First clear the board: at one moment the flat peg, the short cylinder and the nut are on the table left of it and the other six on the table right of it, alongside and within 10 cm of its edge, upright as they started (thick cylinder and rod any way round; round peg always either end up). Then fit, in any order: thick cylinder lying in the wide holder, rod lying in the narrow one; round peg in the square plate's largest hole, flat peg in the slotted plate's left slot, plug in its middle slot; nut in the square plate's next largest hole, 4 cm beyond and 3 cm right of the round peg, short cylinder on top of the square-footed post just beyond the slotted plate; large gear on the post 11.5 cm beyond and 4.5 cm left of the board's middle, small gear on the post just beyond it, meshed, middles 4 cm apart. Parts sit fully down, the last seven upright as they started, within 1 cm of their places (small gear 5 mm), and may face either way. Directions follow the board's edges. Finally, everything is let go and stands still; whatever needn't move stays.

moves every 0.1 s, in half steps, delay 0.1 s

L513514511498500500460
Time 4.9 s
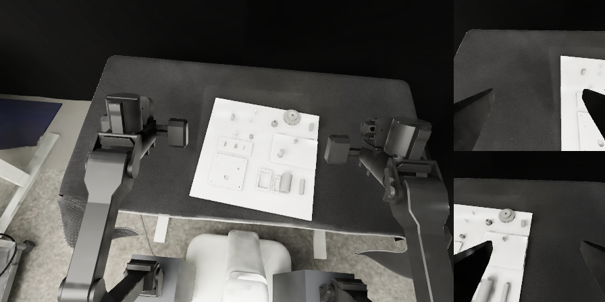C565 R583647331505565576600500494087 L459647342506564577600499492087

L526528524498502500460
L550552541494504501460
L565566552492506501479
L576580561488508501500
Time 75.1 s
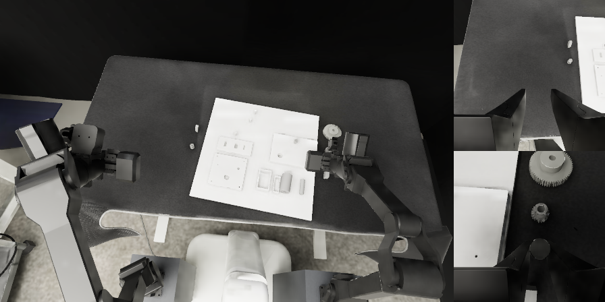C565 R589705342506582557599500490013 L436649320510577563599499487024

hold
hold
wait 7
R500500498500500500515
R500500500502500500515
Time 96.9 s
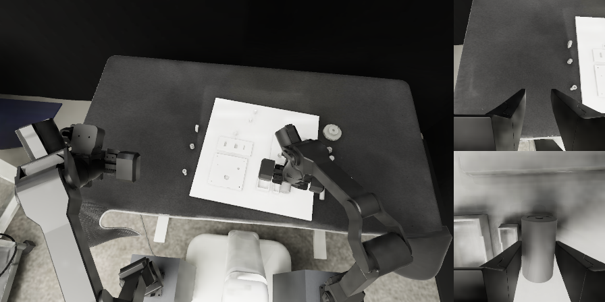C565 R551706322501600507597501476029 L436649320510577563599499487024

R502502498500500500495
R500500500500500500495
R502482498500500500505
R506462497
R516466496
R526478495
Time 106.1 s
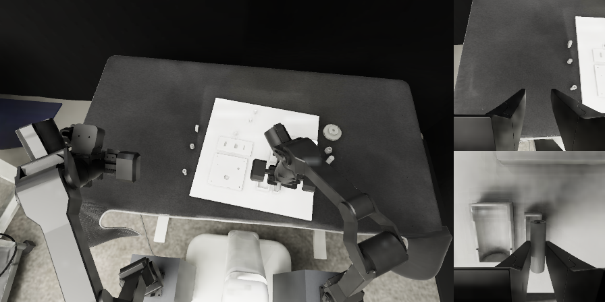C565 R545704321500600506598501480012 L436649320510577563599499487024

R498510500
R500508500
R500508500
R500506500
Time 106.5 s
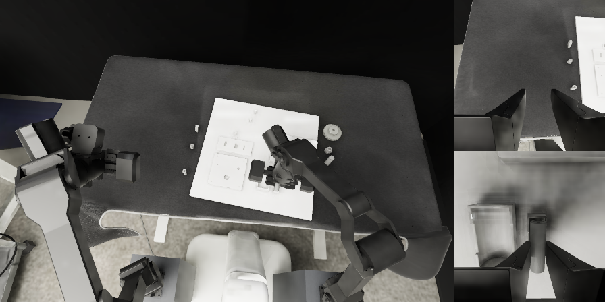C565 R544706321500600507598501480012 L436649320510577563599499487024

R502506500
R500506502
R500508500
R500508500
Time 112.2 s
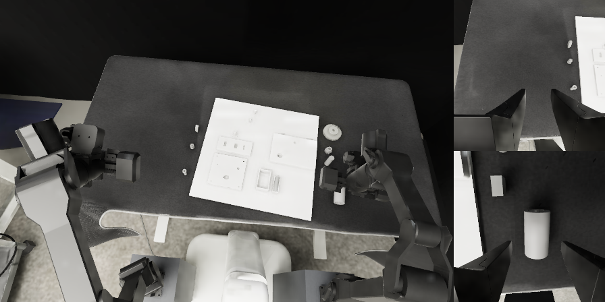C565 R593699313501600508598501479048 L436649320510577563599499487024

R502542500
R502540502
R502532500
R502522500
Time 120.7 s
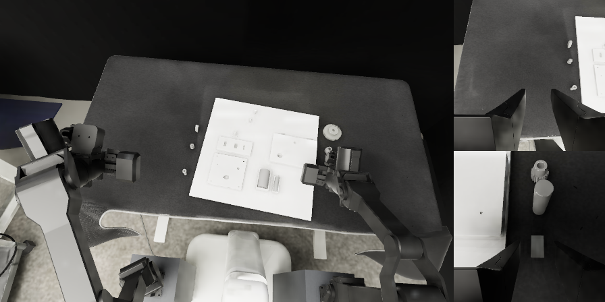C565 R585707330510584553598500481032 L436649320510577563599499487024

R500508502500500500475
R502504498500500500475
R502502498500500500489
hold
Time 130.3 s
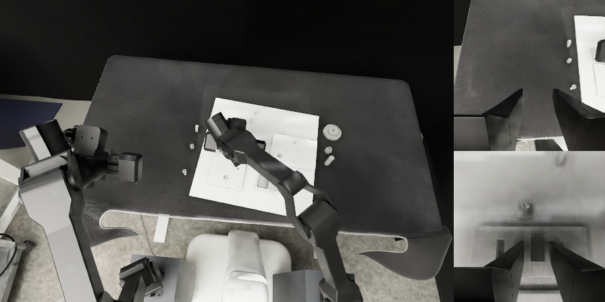C565 R512706356510585552598500481024 L437651320510577563599499486031

R519452466502498500500 L550576515494504501500
R551456449506494499500 L562592518490506501500
R574458434510490501500 L564596518490504501500
R589458425514486499500 L564596518490504503500
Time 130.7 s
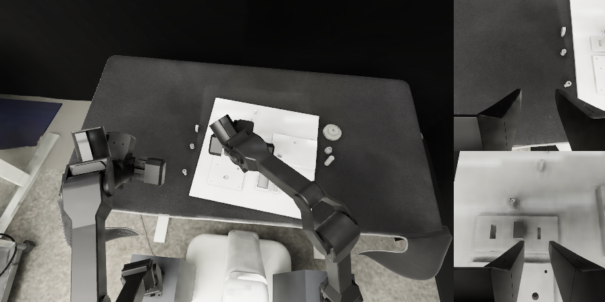C565 R519697348508583554599501484024 L448667323511580559599499483033

R589454425516482498500 L568600517488506503500
R589454423518480498500 L566596520488506501500
R589452421520480500500 L562594518488506501500
R589454421520480500500 L552576517492504501500
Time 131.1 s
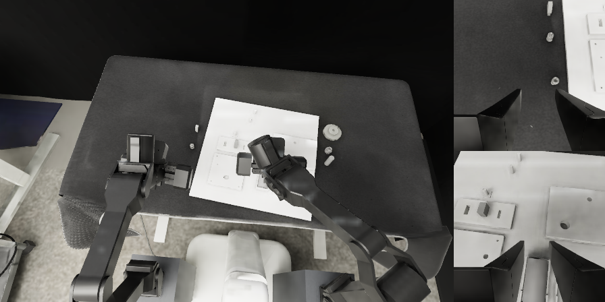C565 R537687333500577564600502496024 L461686326512585552598499479033

R587452423520478500500 L544564514
R591454423518480498500 L529542509498500500500
R587454421518480498500 L521530506
R587454421518480498500 L508514503
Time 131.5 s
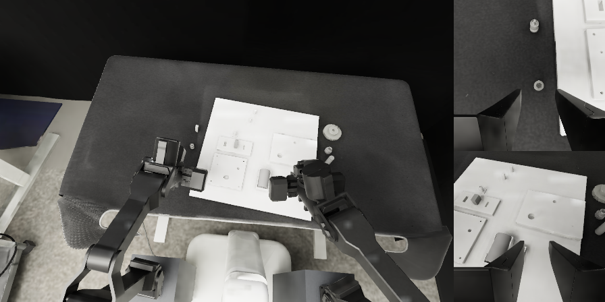C565 R555677318490567573599502511024 L469698328512586549597499478033

R585454421516482498500 L504506500
R572462433512486497500
R559468444510490497500
R538478462506494499500
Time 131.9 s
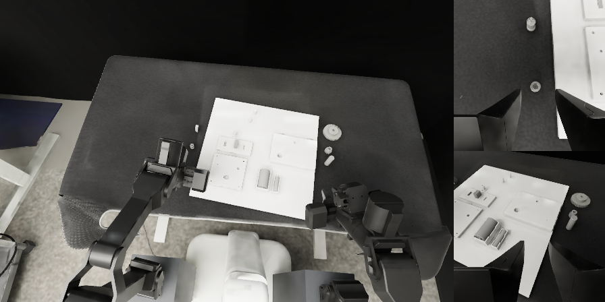C565 R570669304482560578598500522024 L470699328512586549597499477033

R526486475502496500500
R511494489
R504498496
hold
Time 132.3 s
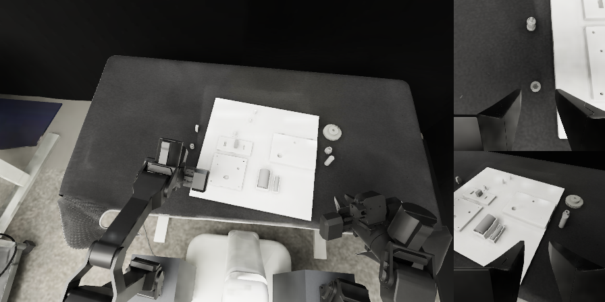C565 R575666299480558579597500525024 L470699328512586549597499477033

hold
hold
L499516506
L501530514500500502500
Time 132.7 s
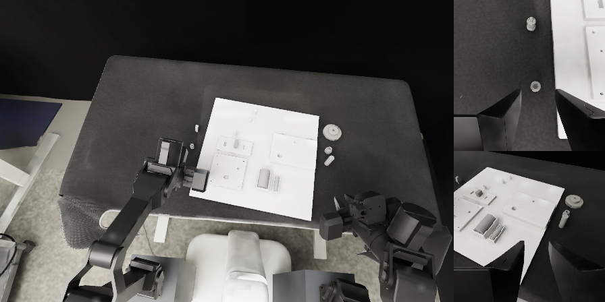C565 R575666299480558579597500525024 L470699328512586549597499477033

L501540514
L501538514
L503528510
L501518506
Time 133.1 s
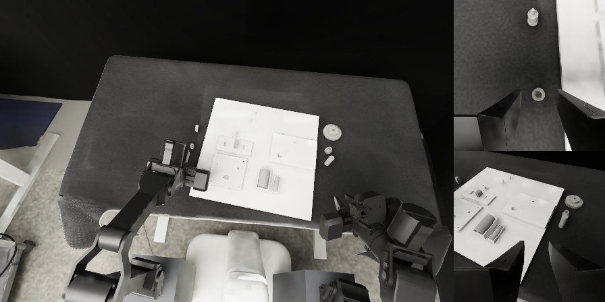C565 R575666299480558579597500524024 L470706331511586549598500478033

L500508502500502500474
L500504500500502500474
L500500500500500500488
hold
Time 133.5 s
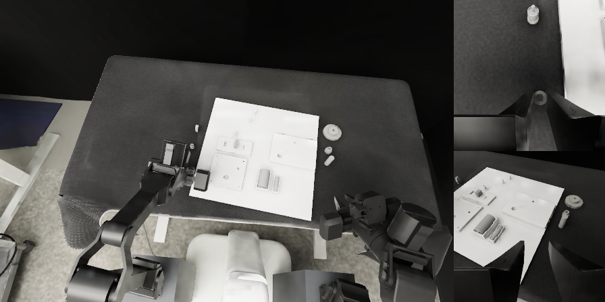C565 R575666299480558579597500524024 L470708332511586549597500477010

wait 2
L504480500500500500504
L504460500
L514462501
L524476504
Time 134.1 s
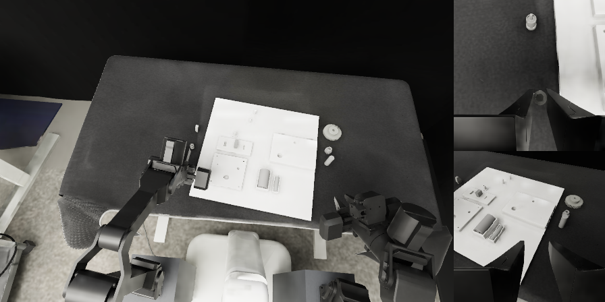C565 R575666299480558579597500524024 L471703331511587549597500477010

L516488502
L504496502
hold
hold
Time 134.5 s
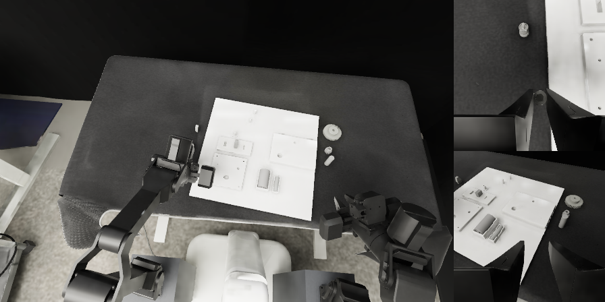C565 R575666299480558579597500524024 L474701332511586549598500478010

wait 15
L522498502500506498500
L547498505500510498500
L583496508500522500500
L607496509500532500500
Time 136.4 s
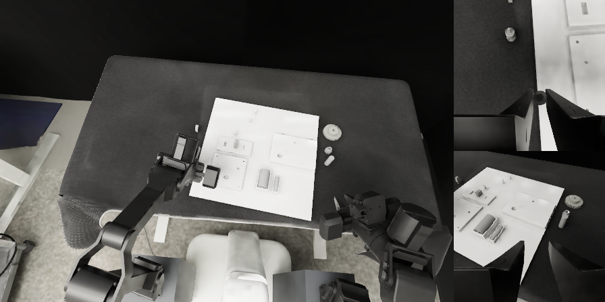C565 R575666299480558579597500524024 L480701332514587548596500472010

L622494510500540500500
L623496508500544500500
L607498507500534500500
L589502507500524500500
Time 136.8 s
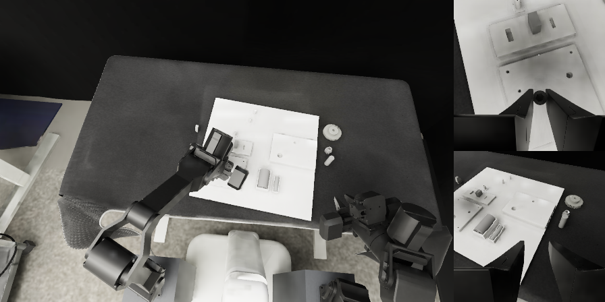C565 R575666299480558579597500524024 L503700335527586543585500448010

L553512503498512500500
L530514503
L510512501
L506504499
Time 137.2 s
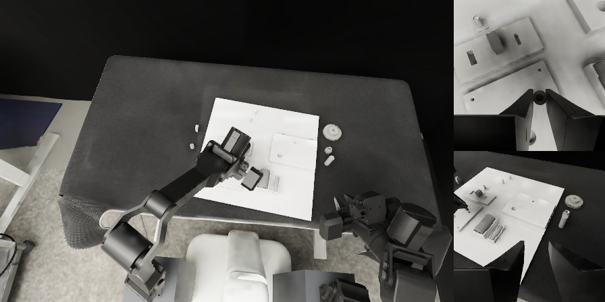C565 R575666299480558579597500524024 L513703335530587540581499441010

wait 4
L498506500
L500508498
L498510498
L498508498
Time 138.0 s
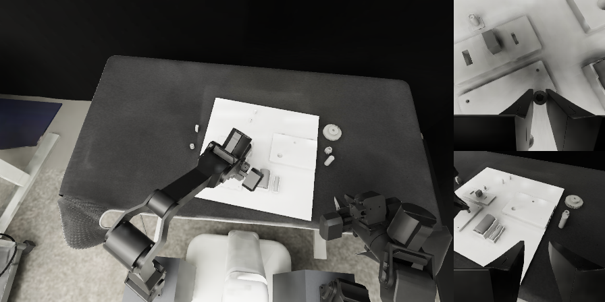C565 R575666299480558579597500524024 L513704335530587540581499441010

L498506500
L500504500
L502502498
L504504496
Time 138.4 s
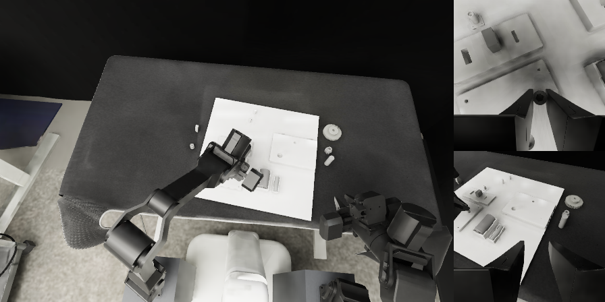C565 R575666299480558579597500524024 L513705335530587540581499441010

L498506498
L496506500
L498504498
L502504496
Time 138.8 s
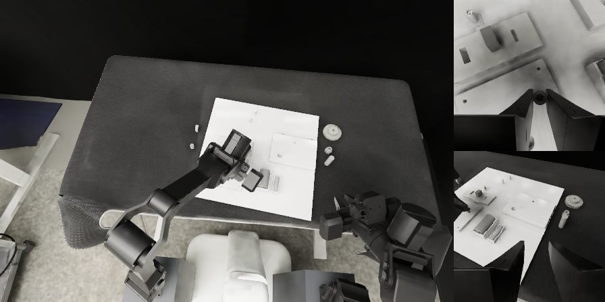C565 R575666299480558579597500524024 L513705335530587540581499441010

L500508498
L500512502
L500508500
hold
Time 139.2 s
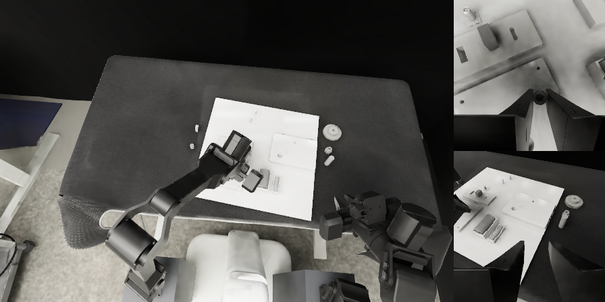C565 R575666299480558579597500524024 L513706335530586540581499441010

hold
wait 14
L500500500502500500515
L500502500502500502515
L500502500500500502510
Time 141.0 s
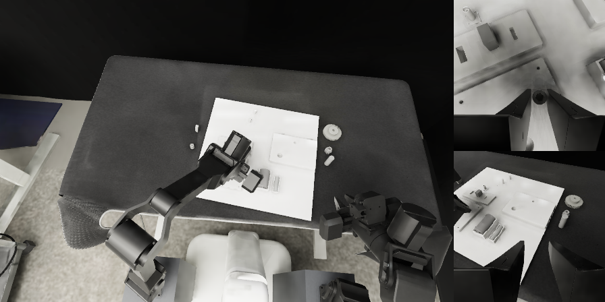C565 R575666299480558579597500524024 L513707335530587540581500441021

L502496504
L502494504
L502498502
L502494502
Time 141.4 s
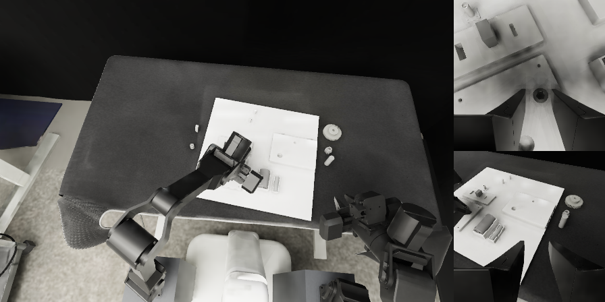C565 R575666299480558579597500524024 L513707335529587540581500441024

L498478498
L493464495
L478464502504496498509
L463470512504494498509
L427486533510482495505
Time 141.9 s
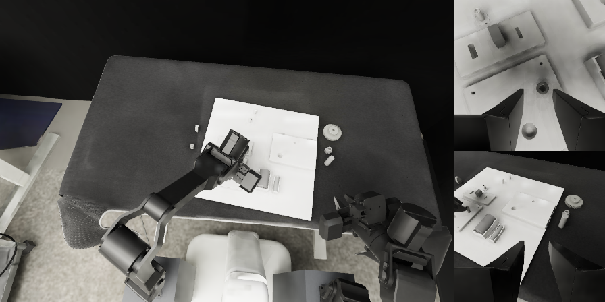C565 R575666299480558579597500524024 L510702335529587541582500442031

L402496548517472492500
L385504556521460490500
L385500560525456489500
L398502550519464492500
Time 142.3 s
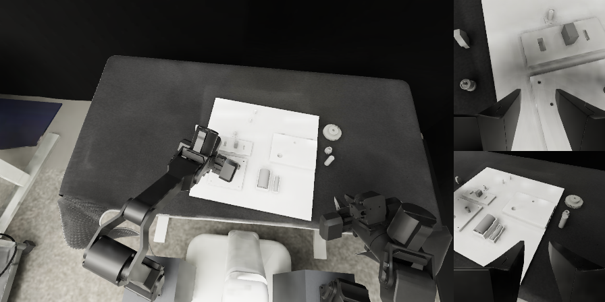C565 R575666299480558579597500524024 L490702343523580555592501461033

L414498545515472492500
L441496532510484495500
L462496522508492497500
L485498510
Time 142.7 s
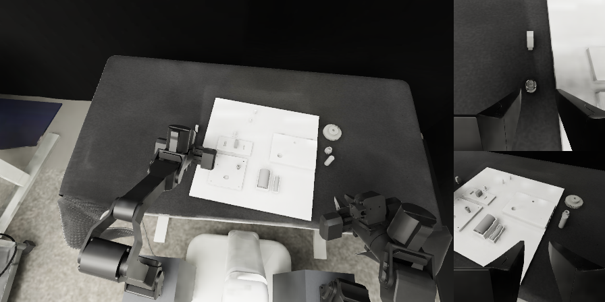C565 R575666299480558579597500524024 L475703351515574566598500478033

L494498505
L500496502
L500496502
L500496502
L500496502
L500494504
L500494504
L500496504
L500494502
L500494502
L502496504
L500496504
L503508512
L504520524
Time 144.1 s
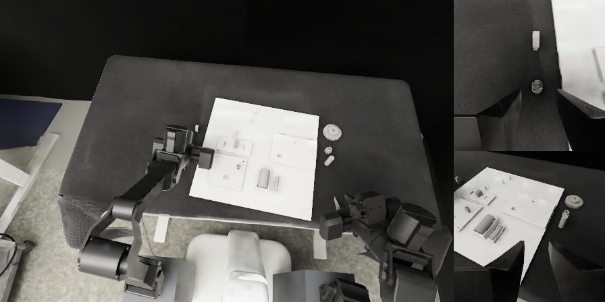C565 R575666299480558579597500524024 L474704352515573566598500478033

L507524527
L507524525
L506518518
L501512514
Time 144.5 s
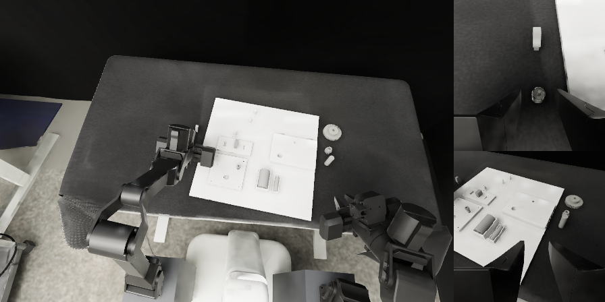C565 R575666299480558579597500524024 L474710356515573566598500478033

L501502508502500500474
L501494508502498500474
L500494504502498498488
L500494504
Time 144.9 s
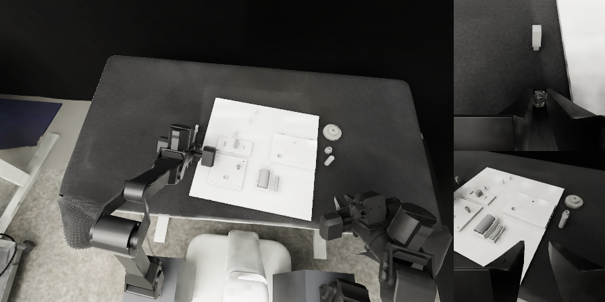C565 R575666299480558579597500524024 L475711356515573566598500478011

L500496504
L500496504
L502476502502500500504
L502454504
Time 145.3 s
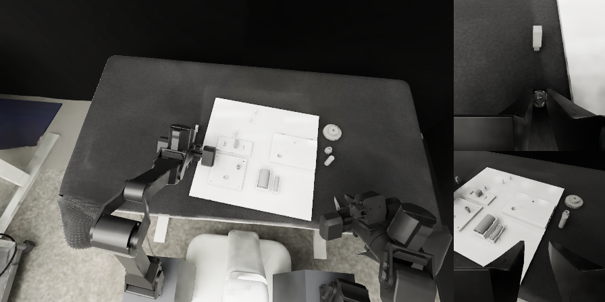C565 R575666299480558579597500524024 L475711357515573567598500479011

L515458507
L525472510
L519482510
L507490505
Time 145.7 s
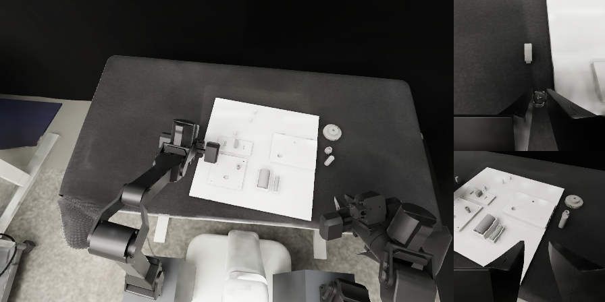C565 R575666299480558579597500524024 L478705357515573567598499478011

L500496502
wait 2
L500496502
L500496504
L500496504
L498496504
L500494502
L500496502
L500496502
L498496504
L500496502
L500496502
L498496502
L500496502
hold
L500496502
L521494508500504500500
L540492514500506500500
L573490523498516500500
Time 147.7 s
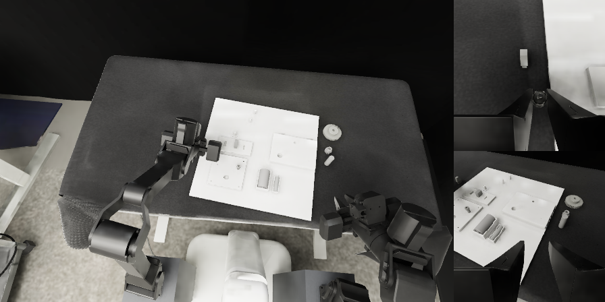C565 R575666299480558579597500524024 L480704359516573567597500477011

L591488529498522500500
L604488532498526500500
L606488532500528502500
L587492528500522502500
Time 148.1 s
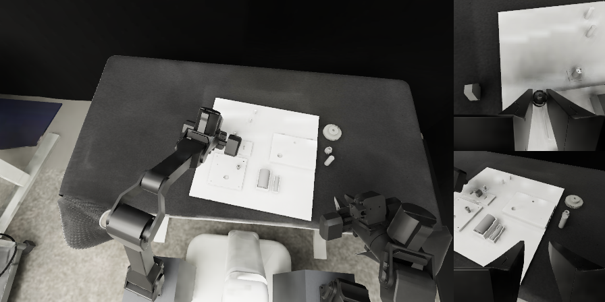C565 R575666299480558579597500524024 L498702364525574563593499463011

L569494525500514500500
L546504516500508500500
L525512510
L508512503
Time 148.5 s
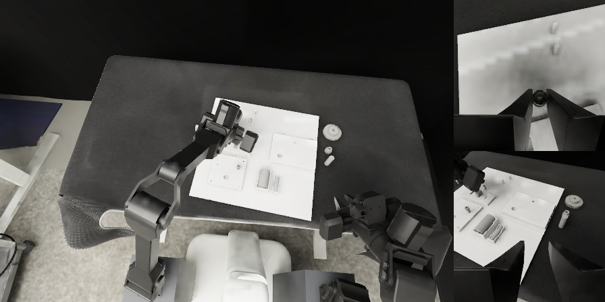C565 R575666299480558579597500524024 L511703368531574560589500454011

L502502504
hold
hold
hold
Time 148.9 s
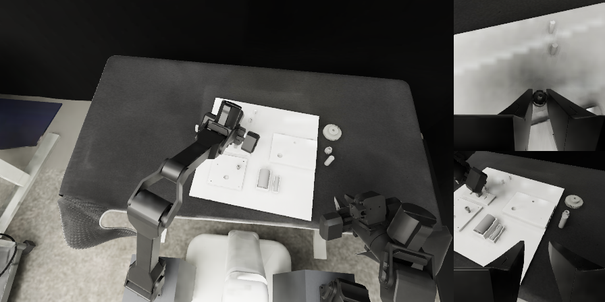C565 R575666299480558579597500524024 L512704368531574560589500454011

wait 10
L500504498
hold
hold
hold
hold
hold
L502502498
L500506496
L500510496
L498504500
L498504502
